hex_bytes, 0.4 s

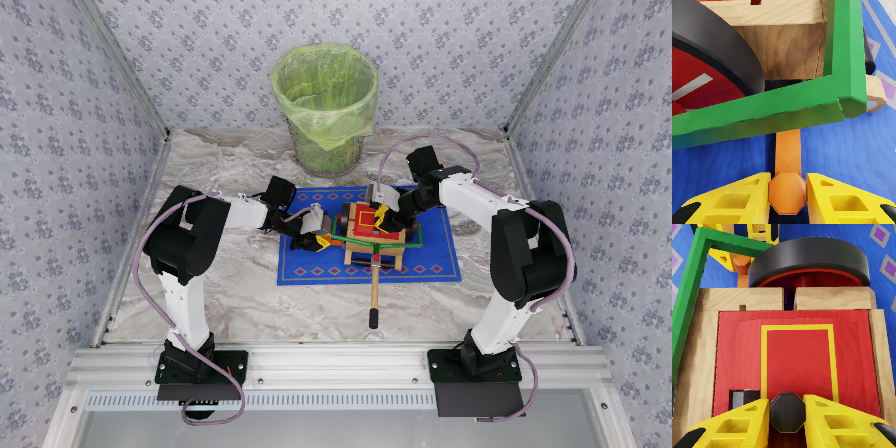R 107 758 452, -61 79 8, 13 0 99, 17. L -32 825 429, 82 57 -8, -11 2 -99, 17. Camera 853, -1 87 50, 100 1 0

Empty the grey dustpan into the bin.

8008008007F98027FDFFF7268056D18027F9805FFF
